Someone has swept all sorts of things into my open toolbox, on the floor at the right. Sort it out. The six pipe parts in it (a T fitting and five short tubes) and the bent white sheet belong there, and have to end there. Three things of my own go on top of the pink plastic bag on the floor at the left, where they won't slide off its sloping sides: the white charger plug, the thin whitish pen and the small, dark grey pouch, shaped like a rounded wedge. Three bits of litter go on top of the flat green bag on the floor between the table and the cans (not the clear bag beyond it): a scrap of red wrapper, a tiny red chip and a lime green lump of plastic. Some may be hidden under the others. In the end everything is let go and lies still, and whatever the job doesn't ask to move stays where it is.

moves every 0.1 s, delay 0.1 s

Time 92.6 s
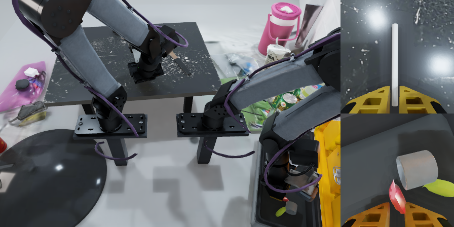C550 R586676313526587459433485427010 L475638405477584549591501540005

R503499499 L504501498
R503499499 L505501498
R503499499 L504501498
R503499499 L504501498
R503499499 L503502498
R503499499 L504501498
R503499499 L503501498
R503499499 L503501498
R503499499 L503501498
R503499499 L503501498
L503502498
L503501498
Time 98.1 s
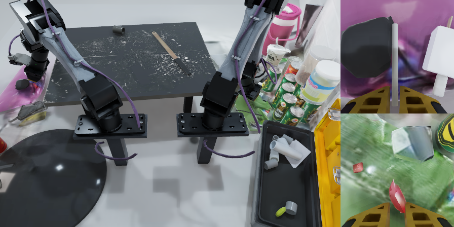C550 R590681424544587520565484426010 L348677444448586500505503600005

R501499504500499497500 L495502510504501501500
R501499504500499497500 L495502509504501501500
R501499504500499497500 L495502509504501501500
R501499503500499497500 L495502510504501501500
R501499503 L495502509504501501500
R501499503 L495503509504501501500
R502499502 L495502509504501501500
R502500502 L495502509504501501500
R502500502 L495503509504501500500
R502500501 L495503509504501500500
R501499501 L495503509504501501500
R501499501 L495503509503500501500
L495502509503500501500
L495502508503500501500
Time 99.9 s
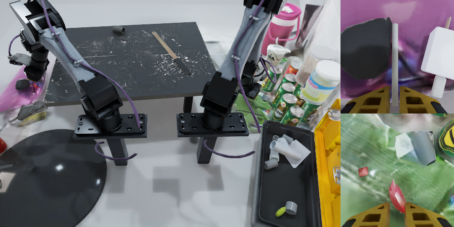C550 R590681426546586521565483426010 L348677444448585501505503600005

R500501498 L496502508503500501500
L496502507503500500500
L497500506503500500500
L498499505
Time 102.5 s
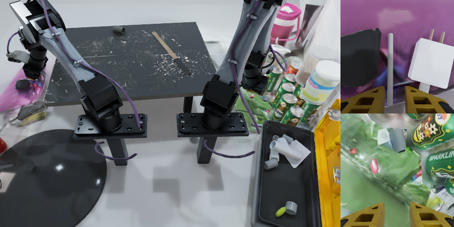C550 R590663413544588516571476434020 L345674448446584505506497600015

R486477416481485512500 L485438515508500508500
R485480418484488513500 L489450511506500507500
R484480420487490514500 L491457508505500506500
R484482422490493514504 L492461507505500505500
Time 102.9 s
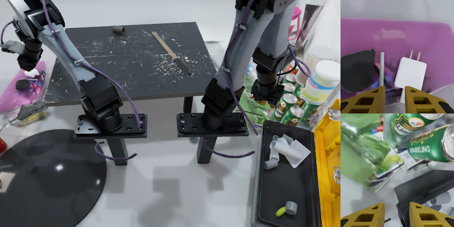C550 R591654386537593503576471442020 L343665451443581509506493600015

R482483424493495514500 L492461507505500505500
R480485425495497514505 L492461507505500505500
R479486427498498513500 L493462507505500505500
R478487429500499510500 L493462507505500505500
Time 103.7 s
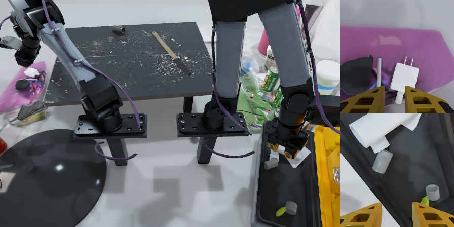C550 R583648332520597489568478430025 L341661452441580511506491599015

R491499425497498496506 L497479503502500502500
R502515432497496498500 L497479503502500502500
R514524436497494497500 L497479503502500503500
R522528457497494496500 L497479503502500503500
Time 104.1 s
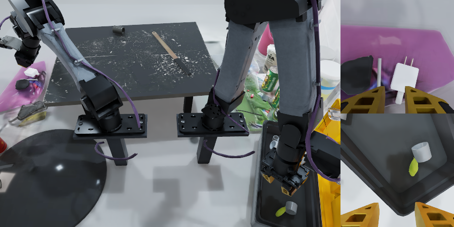C550 R575652309516598487562480424031 L341661452441580511506491599015

R523527474498496494500 L497480503502500502500
R519521487498498494500 L498481502
R517519491499499494500 L498483502
R516514492500499494500 L498483502
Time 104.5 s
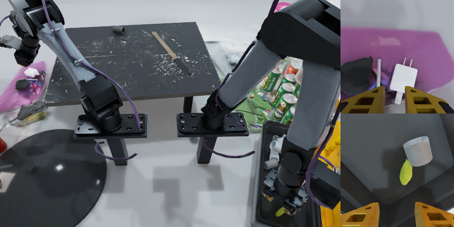C550 R577664303515598487565481426031 L341660452440579511506490599015

R515511494500499495500 L498483502
R513505495501499496500 L498483502
R512502496501499496500 L498483502
R510500499502499497500 L498485502
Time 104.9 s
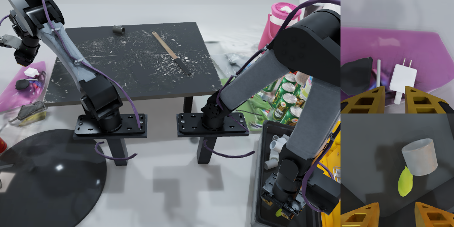C550 R578669302515598487565480426031 L341659452440579512506490599015

R509498500502499497500 L500490500
R509497500502499497500 L501499498
R509497500502499497500 L503505497
R509497500502499497500 L503507497
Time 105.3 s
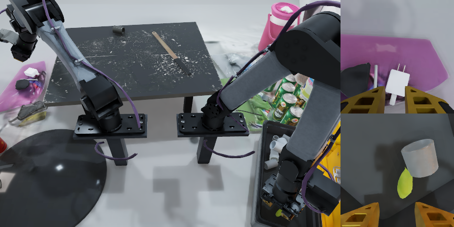C550 R579669302515598487565480426031 L340654454438577514507488599015

R509497500502499497500 L503507497
R509497500502499497500 L503507497
R509497500502499497500 L503507497
R507497501502499497500 L503507497
R504498503 L503507497
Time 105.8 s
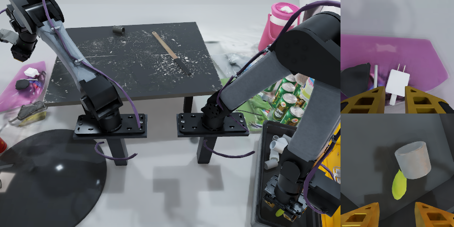C550 R580669301517598487565479427031 L340654454438577514507488599015

R501499503 L503507497
R500499502 L503506497
L502506498
L502506498
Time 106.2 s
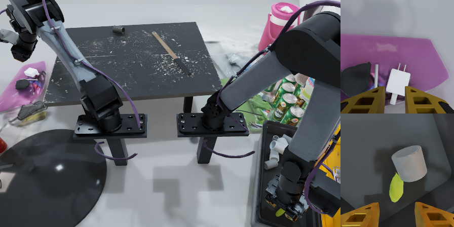C550 R581668301519597488565478427031 L340654453439578513507488599015

L502506498
L502506498
L502505498
L502506498
L502506498
L502506498
L502505498
L502505498
R499502501 L502505498
R499504500 L502505498
R499506500 L502505498
R499508500 L502505498
R500510500 L502505498
R501511499 L502505498
R503511497 L501505498
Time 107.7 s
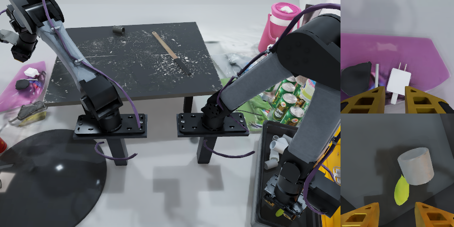C550 R580670302518598490565481427031 L340654453439578513507488599015

R504511495 L501503499
R506510494497501498500 L501503500
R505510494497501498500 L500503499
R504510495 L500503499
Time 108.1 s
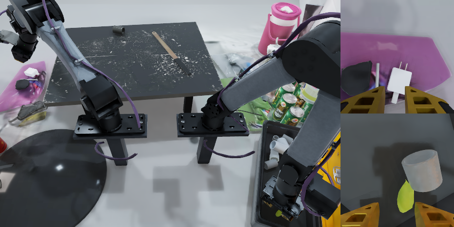C550 R580673302518598490565481427031 L340655453439578513507489599015

R503511497499501499500 L500503499
R502509498 L500503500
R502506498 L500503500
R501504498 L500503499
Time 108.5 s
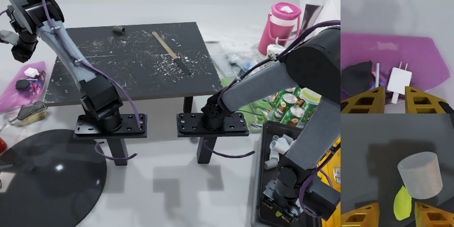C550 R581674302519598489565479427031 L340655453439578513507489599015

R501504498 L500503500
R501504498499501500495 L500503499
R501504498499501500495 L500503499
R501504498499501500492 L500503499
R500504499499501500492 L500503499
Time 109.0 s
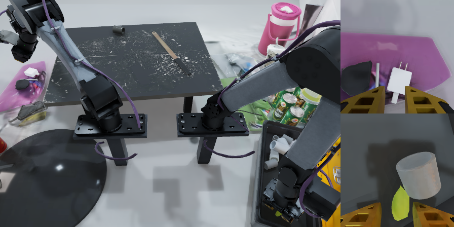C550 R582674301519598489565479427025 L340655453439578513507489599015

R500505500499501501492 L500503499
R499505501500501501492 L501503500
R498505501500501501492 L501503500
R498505501500501501492 L501502500
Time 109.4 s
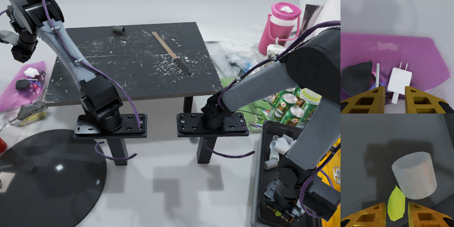C550 R582674301520597488565478427017 L340655453439578513507489599015

R498505502500501501495 L501503500
R498505502500501501495 L501503500
R498505502501501502506 L501503500
R498505502 L501503500
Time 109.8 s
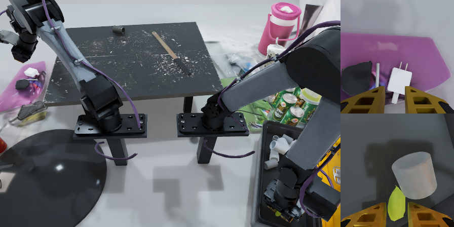C550 R582674301520597488565478427017 L340655453439578513507489599015

R498505502 L501503500
R498505501 L501503500
R498505502 L500502500
R498505502 L500502500
R498505501 L501502500
R498505502 L501502500
R498505502 L501503500
R498505502 L500502500
R498505502 L501502500
R498505501 L501502500
R498505501 L501502500
R494500505501500502500 L501502500
R490495509503500503500 L501502500
R485481513504500504500 L500502500
R479468517505500505500 L500502500
R475454525504499504506 L500502500
R475447530502497501506 L501502500
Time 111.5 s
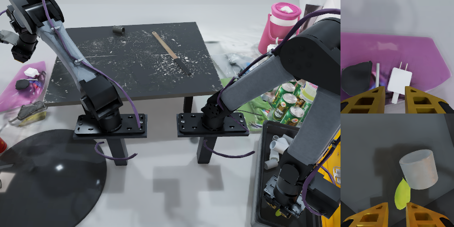C550 R580669303518598490565480427013 L340655453439578513507489599015

R481454550502490501500 L501502500
R500500500500500500506 L500502500
R500500500500500500500 L500502500
R499504489499503500506 L500502500
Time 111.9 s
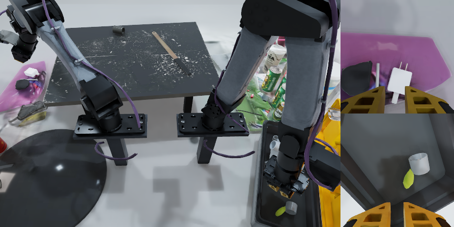C550 R578659309519598491568480430008 L340655453439578513507489599015

R500487494496501497500 L501502500
R501488495496501497506 L501502500
R499493498497501498500 L500502500
R498494499498500499506 L501502500
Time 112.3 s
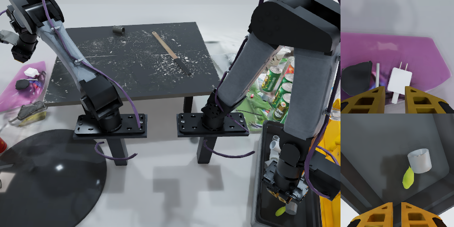C550 R578659307519598490567480428003 L340655453439578513507489599015

R498494499 L500502500
R498494499498501499506 L500502500
R498494499 L501502500
R498494499498501499506 L500502500
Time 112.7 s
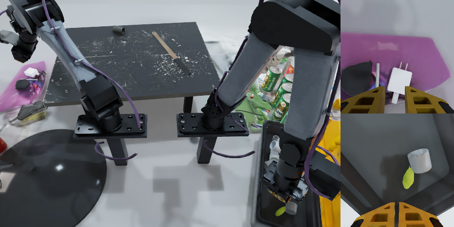C550 R578659307519598490567480428000 L340655453439578513507489599015

R501498495499502499500 L500502500
R506509487502505501500 L500502500
R510521481505509502500 L500502500
R512526479506509503500 L501502500
R507517486504508501500 L500502500
R504505492501505500500 L500502500
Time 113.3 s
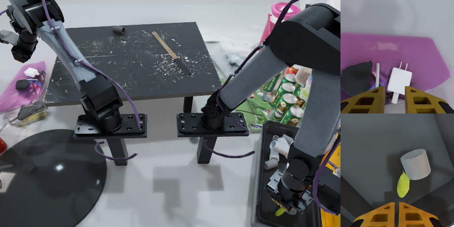C550 R581666304515599494564486424000 L340655453439578513507489599015

R502499495500503499500 L500502500
R502499495 L501502500
R502499495 L501502500
R502499495 L500502500
R501499496 L501502500
R501499496 L500502500
R501499496 L500502500
R501500496 L500502500
R501500496
R501500496 L500502500
R501499496 L500502500
R501500496 L500502500
R501500497
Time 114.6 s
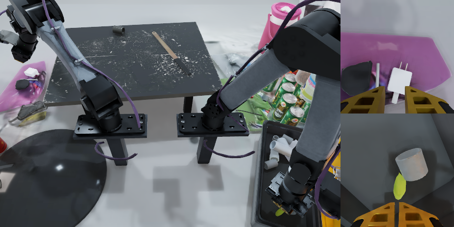C550 R581666303515599494562486423000 L340655453439578513507489599015

hold
hold
hold
hold
hold
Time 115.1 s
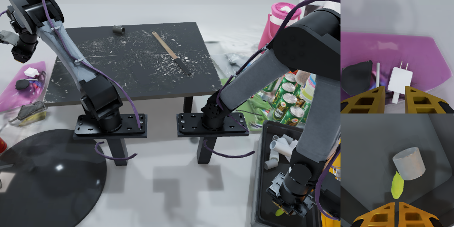C550 R581666302515599494562486423000 L340655453439578513506489599015

R500500501500501500532
R500500501500501500532 L499498501
R500500501500500500519 L499498501
L500498501
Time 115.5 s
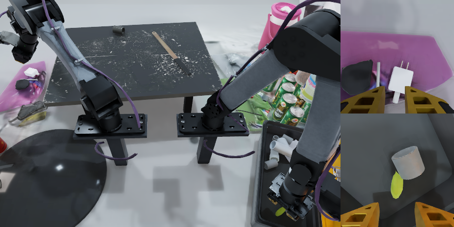C550 R581666302515599494561486422031 L341656453439579512506489599015

L499498501
L499498501
R500504500499499499500 L499498501
R501508499 L499498501
R501512499 L499498501
R501513500 L499498501
R502511499
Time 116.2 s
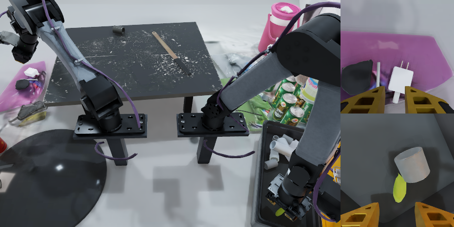C550 R581668302515599495561487422031 L341656453439579512506489599015

R503509498 L500498501
R503508498 L500498501
R503508498
R503508499 L499498501
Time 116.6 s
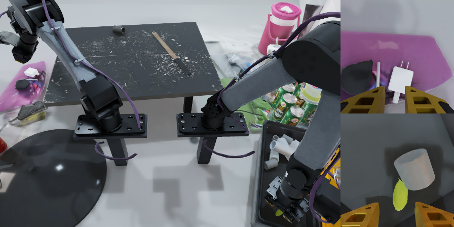C550 R581672302515599494561486422031 L341656453439579512506489599015

R504508498 L500498501
R504508498
R505508497
R505507497499500499500
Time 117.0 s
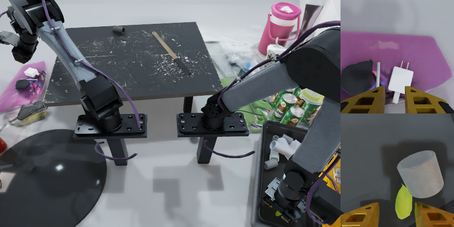C550 R581674302515599495561487422031 L341655453439579512506489599015

R503509500
R501508502
R499505503
R499503503
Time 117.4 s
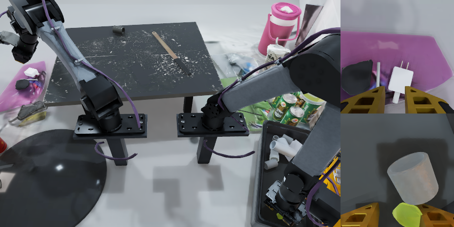C550 R582676301516599493560485421031 L341655453439579512506489599015

R499503503
R499503504
R499503503
R499503503
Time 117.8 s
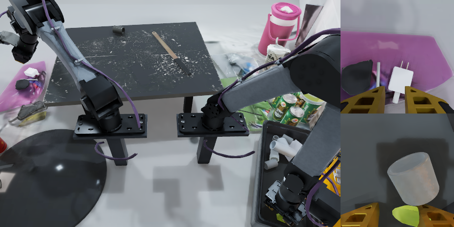C550 R582676301516599493560485421031 L341655453439579512506489599015

R499503503
R499503503
R499503503
R499503503
R499502503
R499502504
R498503504
R498503504
R495496507502499501500
R493490510503499502500
R493483510503499502500
R492476510
R495472506500499500500
R499472502
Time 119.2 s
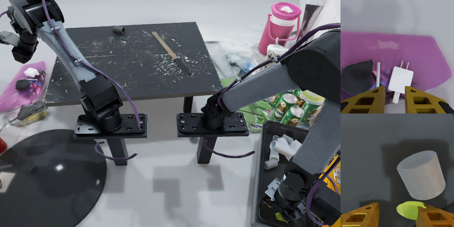C550 R581674302514599495560487421031 L341655453439579512506489599015

R498480502
R497487504
R497490504
R498490503
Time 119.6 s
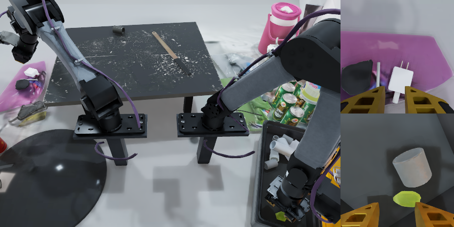C550 R581670302515599494560486421031 L341655453439579512506489599015

R498490502
R498490502
R499491501
R498493502
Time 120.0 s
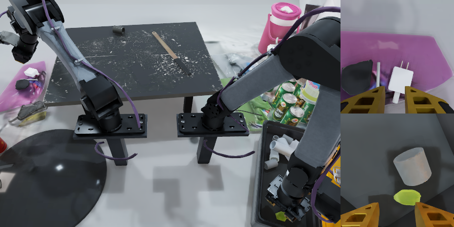C550 R581670302515599494560486421031 L341655453439579512506489599015

R498493502
R498493502
R499493502
R499493501
R499493501
R499493501
R499493501
R499493501
R499494501
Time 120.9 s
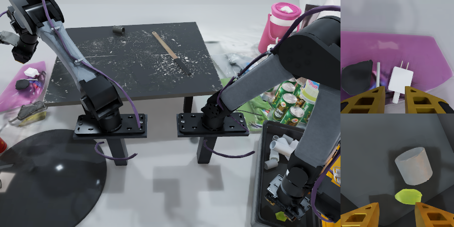C550 R581669302515599494560487421031 L340655453439579513506489599015

R499496501
R499499501
hold
hold
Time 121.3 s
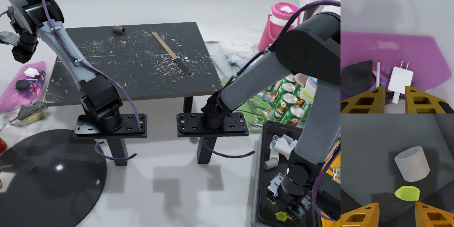C550 R581668302515599494560486421031 L340655453439579513506489599015

hold
R501500498497493499507
R501500495494487499507
R501499493492481499510
R504498488489477498507
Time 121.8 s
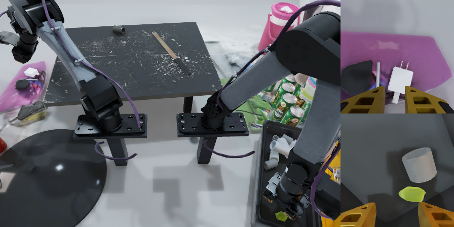C550 R580668304514599495566487426039 L340655453439579513506489599015

R505497485488477498500
R503498485487479498500
R502498486489483499500
R502498486489486499500
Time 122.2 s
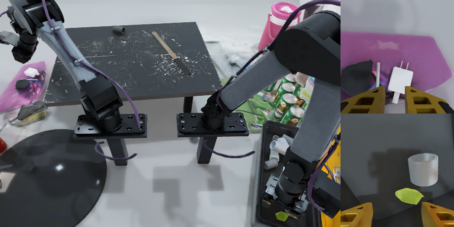C550 R580668303517598492580482443044 L340655453439579513506489599015

R503501486491492499500
R503504487493497499500
R503506487494500499500
R502509488495501500500
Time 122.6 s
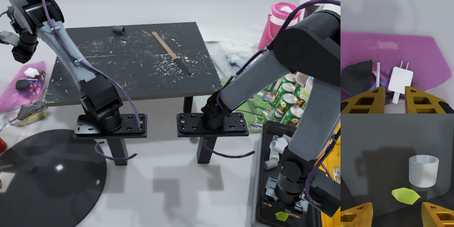C550 R581668302519598490584478451044 L340655453439579513506489599015

R501512490496501501500
R500515491497501501500
R500516491497501501500
R502515490497501501500
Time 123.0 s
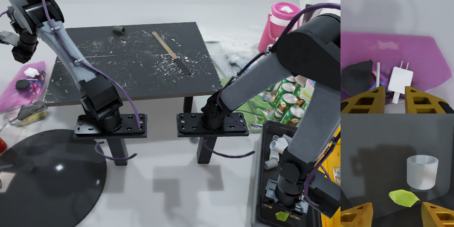C550 R581670302520597489584478451044 L340655453439579513506489599015

R502515489496501501500
R503515488496501501500
R503515489497501501500
R502515490497501502500
